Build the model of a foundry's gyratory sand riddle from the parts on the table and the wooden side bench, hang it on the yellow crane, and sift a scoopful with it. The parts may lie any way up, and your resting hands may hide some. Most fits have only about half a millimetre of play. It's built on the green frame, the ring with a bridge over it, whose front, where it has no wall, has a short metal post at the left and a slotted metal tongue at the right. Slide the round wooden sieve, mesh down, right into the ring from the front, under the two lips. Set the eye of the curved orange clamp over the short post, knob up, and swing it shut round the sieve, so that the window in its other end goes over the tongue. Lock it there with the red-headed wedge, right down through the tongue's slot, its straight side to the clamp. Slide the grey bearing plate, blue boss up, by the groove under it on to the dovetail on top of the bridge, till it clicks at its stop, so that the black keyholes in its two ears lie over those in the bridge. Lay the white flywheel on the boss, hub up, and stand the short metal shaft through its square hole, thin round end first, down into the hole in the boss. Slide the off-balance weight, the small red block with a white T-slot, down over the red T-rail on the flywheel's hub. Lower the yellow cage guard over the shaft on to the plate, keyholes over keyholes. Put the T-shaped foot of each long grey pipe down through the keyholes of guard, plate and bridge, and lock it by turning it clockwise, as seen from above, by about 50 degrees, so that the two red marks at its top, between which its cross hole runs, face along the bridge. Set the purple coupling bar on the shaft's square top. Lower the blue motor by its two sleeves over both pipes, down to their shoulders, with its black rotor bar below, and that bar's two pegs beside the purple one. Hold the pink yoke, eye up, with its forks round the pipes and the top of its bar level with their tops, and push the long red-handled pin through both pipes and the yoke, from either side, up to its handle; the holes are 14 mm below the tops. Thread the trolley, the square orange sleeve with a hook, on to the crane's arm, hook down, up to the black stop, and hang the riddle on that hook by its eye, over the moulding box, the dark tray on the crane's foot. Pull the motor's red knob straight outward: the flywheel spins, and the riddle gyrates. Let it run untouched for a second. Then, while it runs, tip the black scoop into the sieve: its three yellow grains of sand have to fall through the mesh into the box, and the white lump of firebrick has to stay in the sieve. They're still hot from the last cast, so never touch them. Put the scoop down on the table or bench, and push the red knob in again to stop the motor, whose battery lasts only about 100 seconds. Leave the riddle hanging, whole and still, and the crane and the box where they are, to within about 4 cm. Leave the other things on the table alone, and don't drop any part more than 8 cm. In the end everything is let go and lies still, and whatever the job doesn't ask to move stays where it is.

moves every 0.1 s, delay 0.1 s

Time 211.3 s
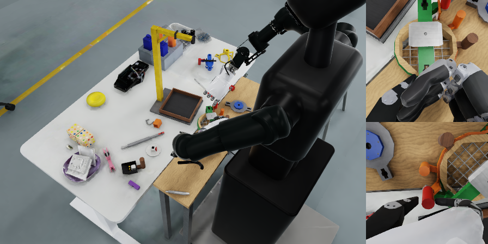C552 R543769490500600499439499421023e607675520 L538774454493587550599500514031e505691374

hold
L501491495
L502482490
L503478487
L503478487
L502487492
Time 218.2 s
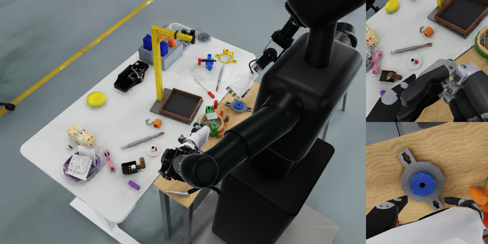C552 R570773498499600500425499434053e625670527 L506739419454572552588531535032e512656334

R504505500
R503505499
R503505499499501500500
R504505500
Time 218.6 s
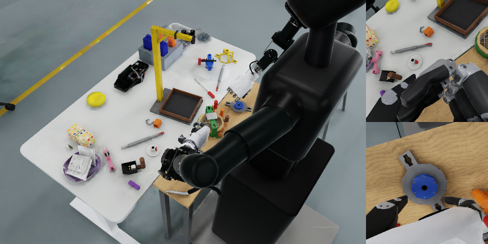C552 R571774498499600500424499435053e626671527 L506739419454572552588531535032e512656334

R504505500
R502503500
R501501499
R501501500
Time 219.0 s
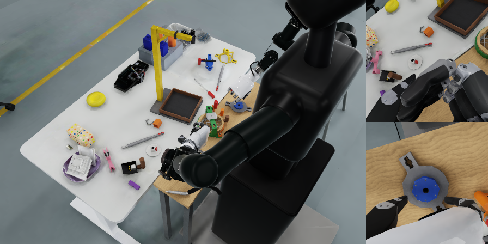C552 R571776498499600499424499435053e626672527 L506739419454572552588531535032e512656334

hold
R501506500
R502510499
R502513499
R501513499
R500513499
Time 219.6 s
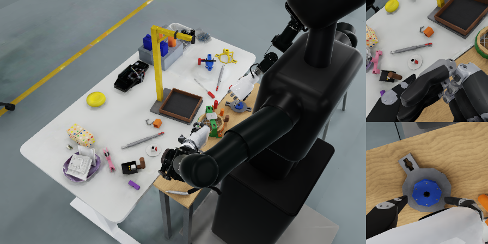C552 R572779498499600499424499435053e625675526 L506739419454572552588531535032e512656334

R500512498
R500508498
R500503499500499500460
R501503499500499499460
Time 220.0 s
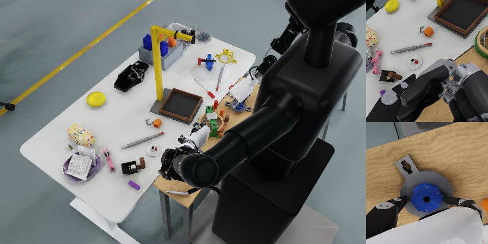C552 R572782498499600499424498435049e624678525 L506739419454572552588531535032e512656334

R502502499500499499460
R502502499501500499460
R501502499501500499460
R502492499
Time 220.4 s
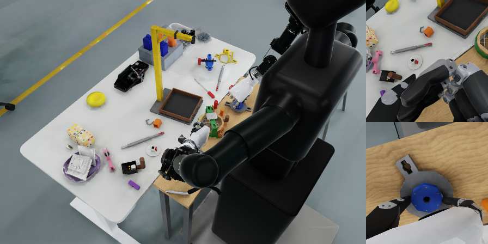C552 R571783498499600499424499435045e624677525 L506739419454572552588531535032e512656334

R502483499
R499475502
R498473503
R498483503
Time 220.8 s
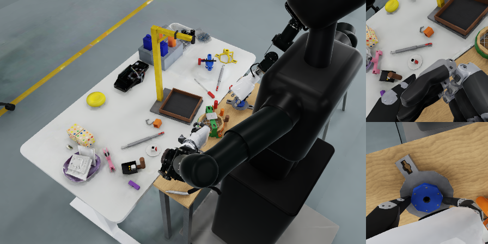C552 R572776497500600499424500435045e626673527 L506739419454572552588531535032e512656334

R498493503
R500499502
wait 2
R500483506503505496490
R501467511506510492490
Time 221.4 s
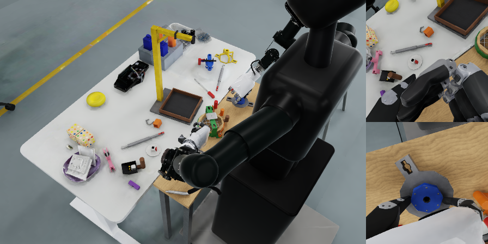C552 R573773498502600500423501436045e627668527 L506739419454572552588531535032e512656334

R498457514507511492490
R498457515507511491490
R497456515507512491490
R496455515508511492490
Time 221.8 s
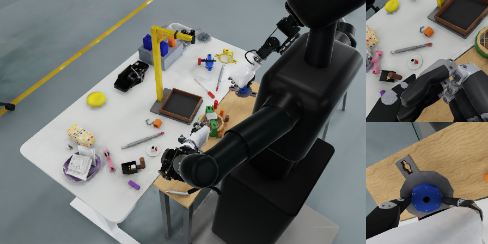C552 R574758503518598507415519451045e630654527 L506739419454572552588531535032e512656334

R496456515508511492490
R496457515508511492490
R497457514508511492490
R497457514508511492490e502482493
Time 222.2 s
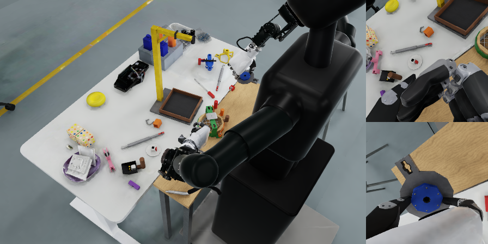C552 R574741509534593513412536470045e632643525 L506739419454572552588531535032e512656334

R497457514508510492490e500484493
R499460515507511491490
R497459515508511491490
R496458515508511491490
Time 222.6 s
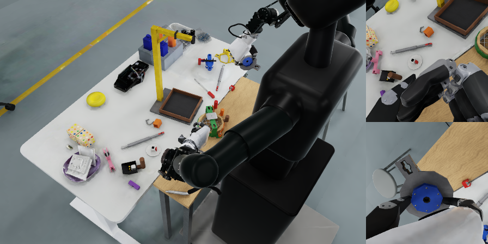C552 R575725515549586514415551489045e631635521 L506739419454572552588531535032e512656334

R496458514508511491490
R496458513508511491490
R496475507505506495490e488482485
R496491502e495489491
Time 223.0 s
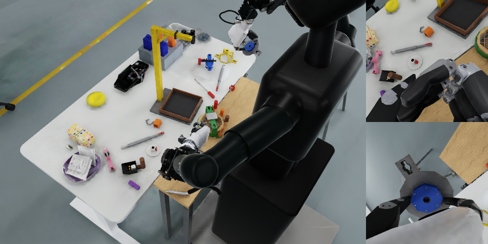C552 R575710520563577513422562508045e626628517 L506739419454572552588531535032e512656334

R497497500
R498499500
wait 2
R501505502500501502490
R503511504500502504490
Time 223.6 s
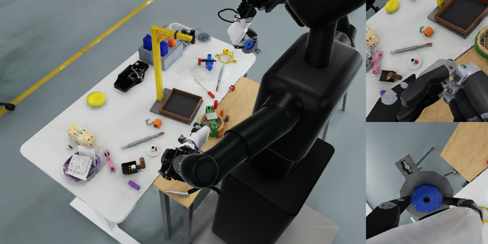C552 R574709520562577514422562509045e625626515 L506739419454572552588531535032e512656334

R507515504499503504490
R507515503499503503490e505496498
R507515503500503503490e503494496
R501509503501501505490
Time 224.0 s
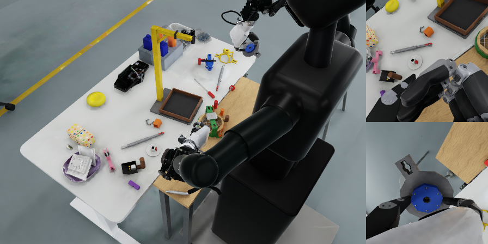C552 R576715522559580511419558512045e628627516 L506739419454572552588531535032e512656334

R504512503500502504490
R506514504500503504490
R507515503499503504490
R506515503499503503490e505503503
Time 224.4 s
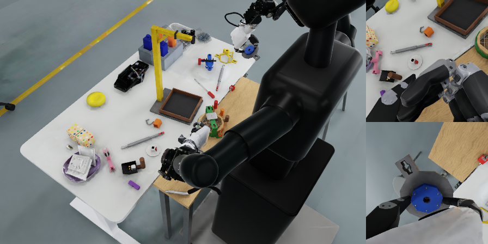C552 R577719524553584511416552514045e630628517 L506739419454572552588531535032e512656334

R506515504499503503490e504504503
R505514503500502504490
R506515503500503504490
R506515502499503503490
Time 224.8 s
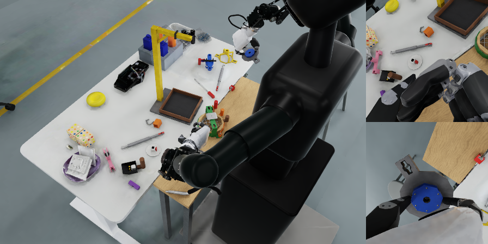C552 R579725525548587509413547518045e632630518 L506739419454572552588531535032e512656334

R506515503499503503490
R506515504500503504490
R507515503500503504490
R507515502499503503490
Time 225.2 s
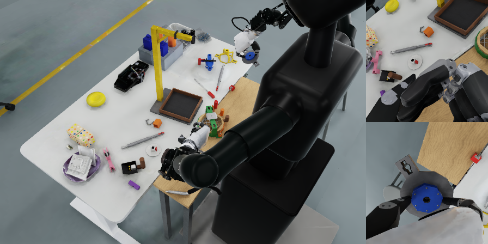C552 R580730527543590507411541521045e634633520 L506739419454572552588531535032e512656334

R507515503499503503490
R506515504499502504490
R507515503499502504490
R507515503500503503490
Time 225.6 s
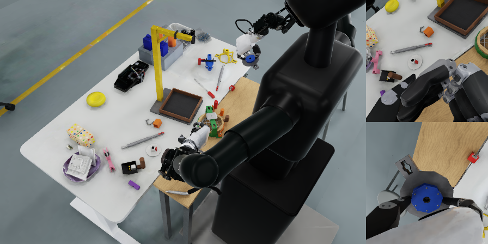C552 R582735529538592506410536523045e636636522 L506739419454572552588531535033e512656334

R507516503500503503490
R506516502499503503490
R507515502499503503490
R507515504500503503490
